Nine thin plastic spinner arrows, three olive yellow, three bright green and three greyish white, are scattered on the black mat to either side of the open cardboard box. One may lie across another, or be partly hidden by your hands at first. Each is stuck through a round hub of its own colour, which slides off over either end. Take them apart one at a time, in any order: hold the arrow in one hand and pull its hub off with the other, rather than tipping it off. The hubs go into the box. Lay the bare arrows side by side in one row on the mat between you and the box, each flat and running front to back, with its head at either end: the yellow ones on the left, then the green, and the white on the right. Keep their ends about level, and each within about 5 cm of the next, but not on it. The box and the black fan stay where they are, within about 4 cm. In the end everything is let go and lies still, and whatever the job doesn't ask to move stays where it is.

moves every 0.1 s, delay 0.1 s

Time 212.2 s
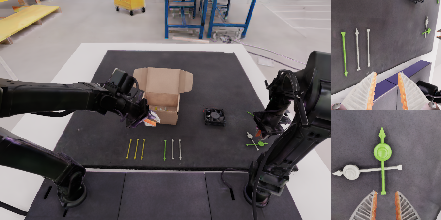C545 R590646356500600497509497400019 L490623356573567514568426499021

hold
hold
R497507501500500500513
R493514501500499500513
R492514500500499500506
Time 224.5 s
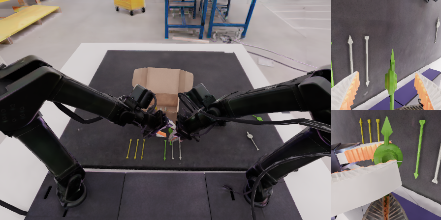C545 R501636346433574501574567495002 L502638358572568515569427500053

L502498500
L502498500
L502499500
hold
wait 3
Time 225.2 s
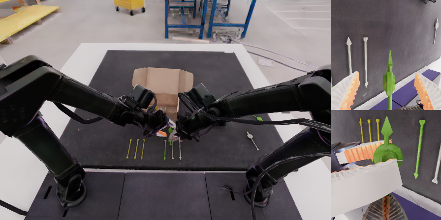C545 R501636346433574501574567495002 L502638358572567516568427500053

L500500499499501500460
L500500499499501500460
L500499500499501500467
L500500500499500500486
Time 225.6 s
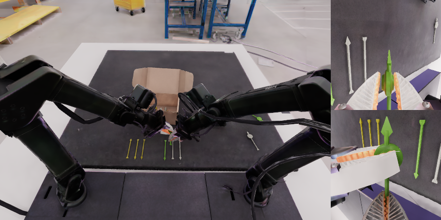C545 R501636346433574501574567495002 L503637358573567516568426499012

L498501500499500501491
L498501501499500501491
L498501501499500501491
hold
L499501508
L500501515
L500501528
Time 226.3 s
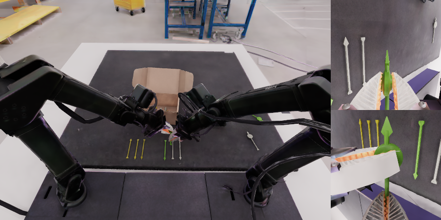C545 R501637347434575502575566495002 L503638358573567514568426500010

R499499498 L499500538
R498498496498498503499 L497499547503499502491
R498498496499498503499 L496498547503500503491
R496501497499498498499 L494495540503502510491
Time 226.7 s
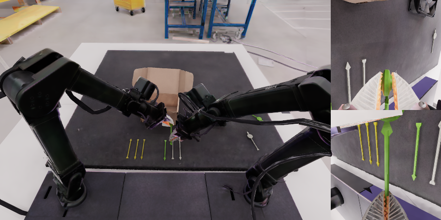C545 R501636347433575502574567494002 L504638370572568514568427502010

R496506499500499492499 L492492534503503517491
R493510499500500486499 L489491528503504523491
R493518500499501479499 L482496526503503528491
R497525500498503473499 L475503523502501531491
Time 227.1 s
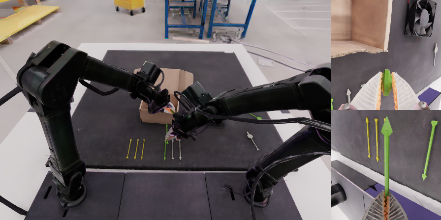C545 R496635346434575501575566499002 L505633383565574515576435497010

R502529500497505470499 L472506522501501533491
R505529500497506469499 L471506521501501534491
R508530499498507468499 L471504522502502534491
R509530499498507467499 L470507521502502534491
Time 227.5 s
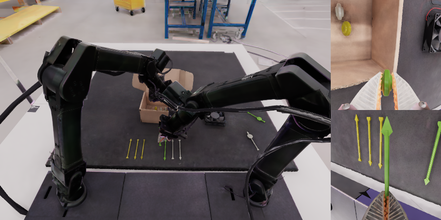C545 R490638346450586500586550500002 L502631393544588517590456494010

R511530499498506467499 L469510520502502535491
R512530499498506467499 L472522517500502533491
R514530498499506466499 L475531513499502532491
R516533497499505467499 L479538505498502526491
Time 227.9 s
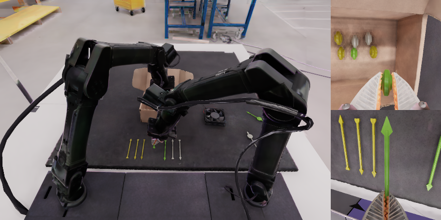C545 R485643347468595499595532499002 L499633402521596519598480492010

R518533497500505469499 L482535500499501520491
R522532498500505472499 L485528498500501514491
R524524498500505477499 L489516500501501510491
R524522498500504481499 L490517499501501508491
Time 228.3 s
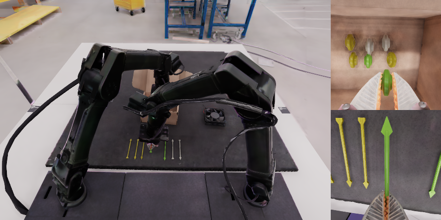C545 R483650346486599499599514498002 L496642403507598516599494491010

R523520498501504484499 L492519499501501507491
R521522498501503485499 L492521499501501506491
R520522498501503486499 L493521500501501506491
R519521498500502487499 L495519501502501505491
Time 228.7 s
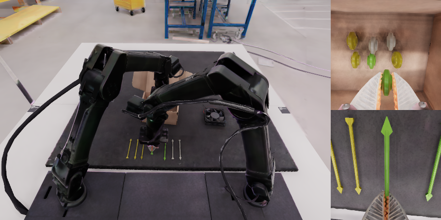C545 R484652346491600499600509497002 L495646402505599515600497491010

R518521499501502488499 L495517502502501505491
R517521499501502488499 L495517501503501505491
R517521500501502488499 L495517501502501505491
R516519500502502489499 L494515501502501505491
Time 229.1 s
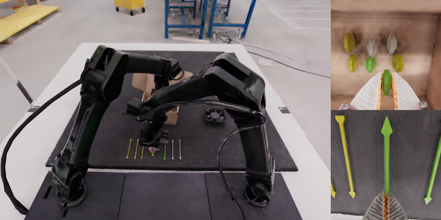C545 R484655346493600498600507497002 L495649402505599515600497491010

R515516501502502490499 L495511501502501505491
R515514501502502490499 L495509501502500505491
R515514501502502490499 L494508500502500505491
R515514501502502490499 L494508500502500505491
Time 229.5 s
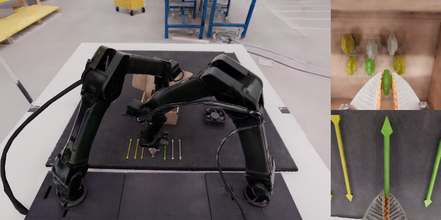C545 R485656346494600497600506497002 L495650403505599515600497491010

R515514501502502490499 L495509500502500505491
R514511500502502491499 L496507500502500504491
R511506499501501494499 L497505500
R508502499500501496499 L498502501
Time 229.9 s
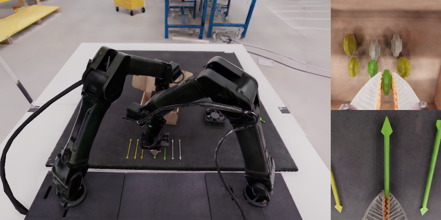C545 R486659346499600499600501496002 L494652402501599516600500490010

R507501498499501497499
R507501497499500497499
R505501497
R504501498
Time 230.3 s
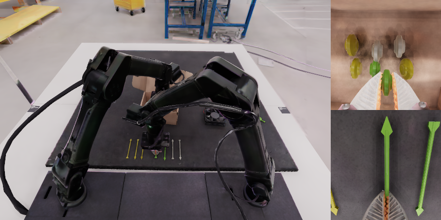C545 R488659346501600500600499495002 L493652403500599517600502491010

R502501498
hold
hold
hold
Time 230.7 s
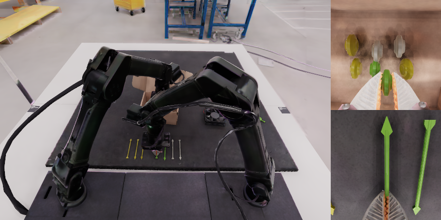C545 R488659346502600500600498495002 L493652403500598517600502491010

hold
R500500499499500500519 L500499500499500500514
R500500499500500500519 L500499500499500500513
R500500499500500500514 L500499500500500499510
L501497501
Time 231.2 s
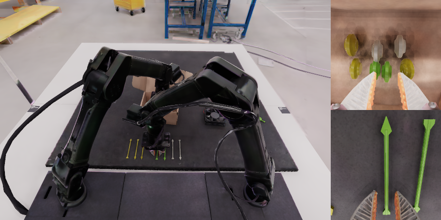C545 R488659346503600500600497495019 L493653403500599517600502491021

R500488500 L501490501
R501477500 L501484500
R512472502 L501474501
R520466507501499503500 L501463501
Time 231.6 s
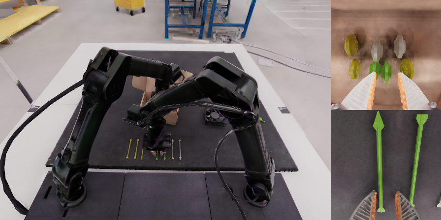C545 R490659345506600498600494495020 L494652403500598517600502491021

R530468510502498504500 L499457499
R540476511501497504500 L497454495
R544486511501496502500 L496451492
R543490510501495502500 L495448490499500498500
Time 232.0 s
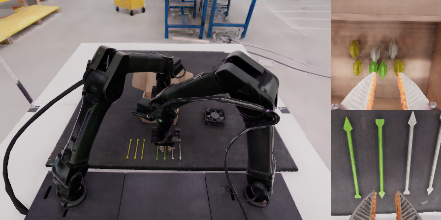C545 R500652346505600498600495495020 L495645405501598518600501491021

R539489510502494504500 L494449484498500495500
R537488512503494505500 L494452479498500493500
R535488514504494506500 L495459474498499490500
R534489515504494506500 L494468469497499488500
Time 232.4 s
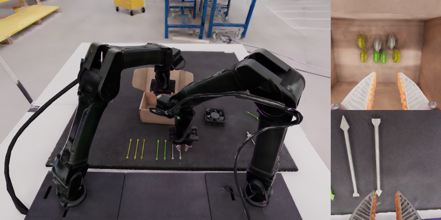C545 R515651347507600495600493497020 L495635403504598518600498490021

R534490515504494506500 L494479467497498486500
R534490516505493506500 L498483471498498484500
R534491515505493506500 L503483475500497481500
R535491515505493505500 L506481479501497480500
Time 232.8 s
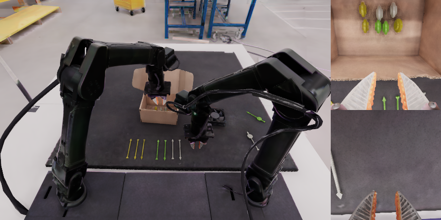C545 R529650349506600495600494499020 L491632391511599513599490490021

R536492515505493505500 L506481480502497479500
R536492514505492504500 L506480481502497479500
R538492513505492504500 L505481481502496479500
R538493512505491504500 L505481481501496479500
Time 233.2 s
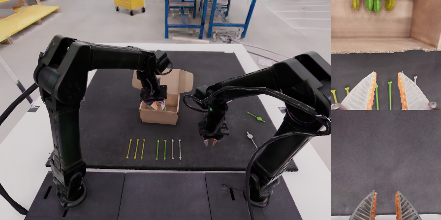C545 R542649351504600495600496500020 L491631383524596511597477492021

R540493511505491503500 L505481481501496479500
R539493511504491502500 L506481481501497479500
R539493511504491502500 L506481480502497479500
R540493510504491502500 L506481480502497479500
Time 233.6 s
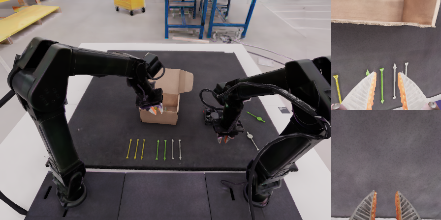C545 R555649354502600496600498503020 L490630375537592511593464495021

R541493509504491501500 L505482480502497479500
R541492508504490501500 L506481481502498479500
R542492509504490501500 L506482481501498479500
R542491511504490501500 L506481481501498478500
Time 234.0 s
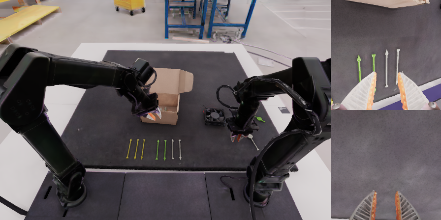C545 R569649355501600495600499505020 L489629367549587511587451497021

R529491511504491500500 L506482488502498482500
R526491513504492500500 L506482489502498483500
R525493512504493500500 L507482490502499484500
R528493512504494500500 L505484488501499485500
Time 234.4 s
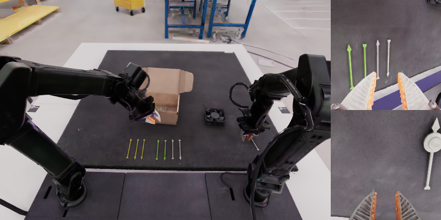C545 R578648356500600496600500510020 L489628362558580512581442499021

R521493510504495500500 L505484492502499487500
R517493511504495499500 L505484494502499488500
R516493511504495499500 L505486493502500488500
R518493511504497499500 L504486492502500489500
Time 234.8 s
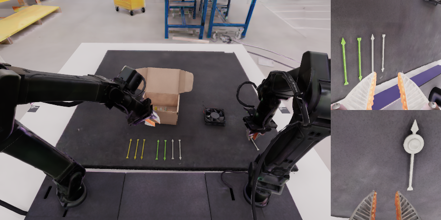C545 R584648357500600496599501513020 L489627359563576513577436500021

R517493510504498499500 L504486493502500489500
R516493509504498499500 L505485494502500489500
R515493509503497499500 L505486494502500490500
R515493510503498499500 L505487494502501490500
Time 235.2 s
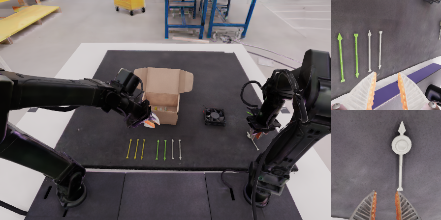C545 R587648358500600496599501513020 L489627357566574513574433501021

R515493509503498499500 L504487494502501490500
R512493508503498499500 L504487495502501491500
R509493507503498499500 L505487497502501492500
R507493507503498499500 L505487498502501493500
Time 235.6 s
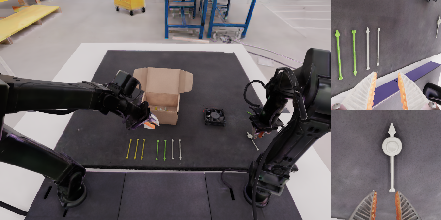C545 R590648359500600496599501514020 L489627356568572513573431501021

R507493506503499499500 L505488498502501493500
R507493506504499499500 L504488498502501493500
R507493507504500499500 L504490498502501494500
R505494506503500499500 L502493499501501496500
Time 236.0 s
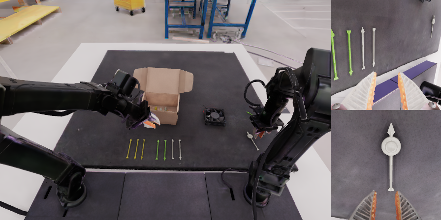C545 R590647359500600497599501515020 L489625356571569514570428500021

R503495506503500499500 L501497500
R501497503
R501498501
R501498501 L499501501
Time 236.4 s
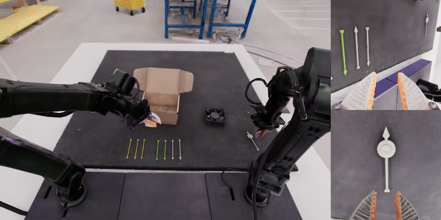C545 R591647360500600498599500516020 L490624355573567513568426499021

R501498501
R500498501
R500498501
hold
hold
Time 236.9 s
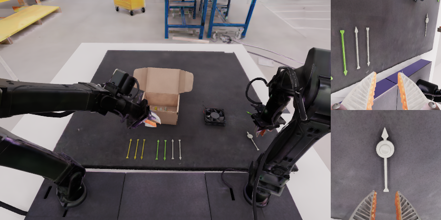C545 R591646360501600499599499515020 L490624356573567514568426499021

hold
hold
R500507499500499500512
R500513497500499500512
R500521496500498500506
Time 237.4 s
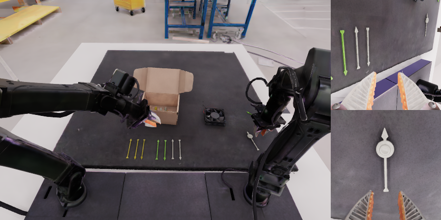C545 R591646360501600499599499516028 L490624356573567514568426499021

R500526495
R501527497
R501522500
R501521501
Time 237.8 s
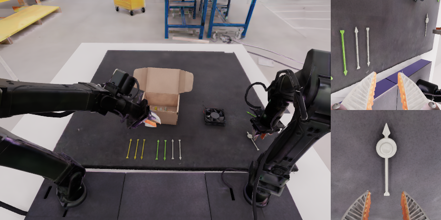C545 R591650359501600499599499517031 L490624356573567514568426499021

R501520501
R500521499
R499521497
R499520498
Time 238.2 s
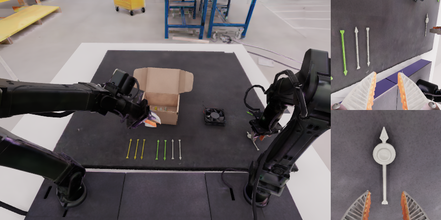C545 R592654359501600500599499517031 L490624356573567514568426499021

R499520498
R499518497
R499515497
R499513497
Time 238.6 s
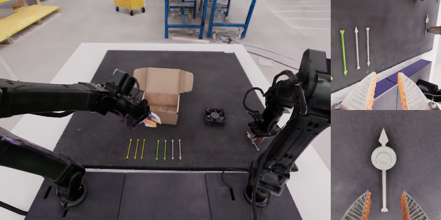C545 R592656359501600501599499517031 L490624356573567514568426499021

R499512497
R498512496
R498511495
R498509496
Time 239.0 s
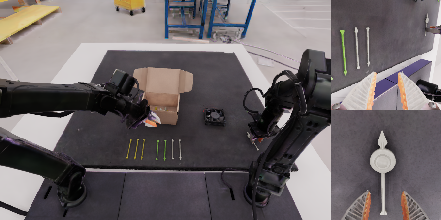C545 R592657359501600500599499517031 L490624356573567514568426499021

R499505498
R500502500
hold
hold
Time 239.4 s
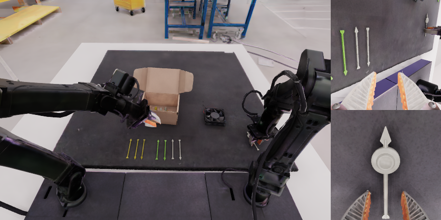C545 R591659359501600500599499517031 L490624356573567514568426499021

hold
hold
R500502499500500501469 L499501500500499501532
R500504499500500501469 L499501500500499501532
R500504500500500500489 L500500500500500500516
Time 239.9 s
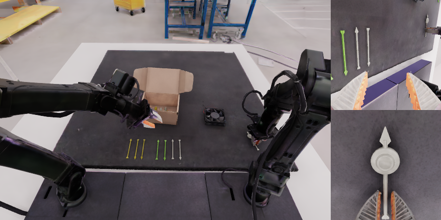C545 R592659359501600500599499517007 L490624356573567514568427499045

R499503500
R499503499
R499503499
R499502499
R498501498
R498489499 L501501499
R499477499 L502501500
R490466499499501503499 L502502500
R480456499499501505499 L504503500
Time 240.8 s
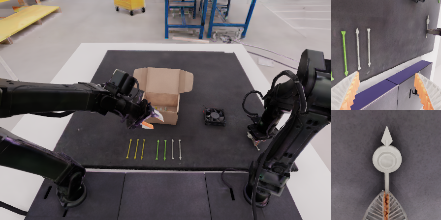C545 R591658358500600499598500517002 L490624356572567514568427499053

R468462498499502508499 L505503500
R455472493498504511499 L505503501
R447481489496505514499 L505502503
R446483489496507514499 L506502502
